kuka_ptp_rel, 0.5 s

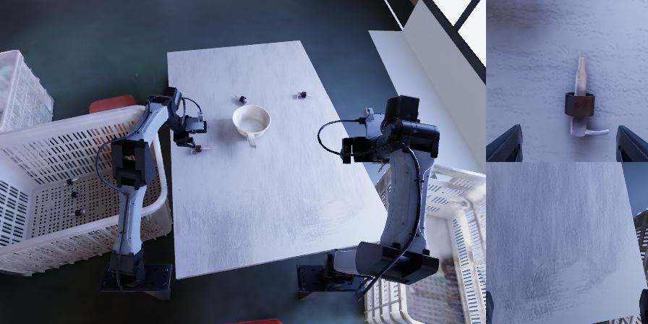R joints -13 77 99 -85 -6 -12, 274 -355 732, 46 0 -89, 0 -100 1, 98. L joints -8 142 130 -67 22 76, 512 174 492, 14 -39 -91, -99 -9 -11, 65. Camera -160 -10 1344, 55 -2 -83, 0 -100 2

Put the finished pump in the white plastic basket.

L: PTP_REL {A1 -0.37, A2 1.37, A3 -2.10, A4 2.63, A5 0.03, A6 -0.65}
L: GRIP(53.7)
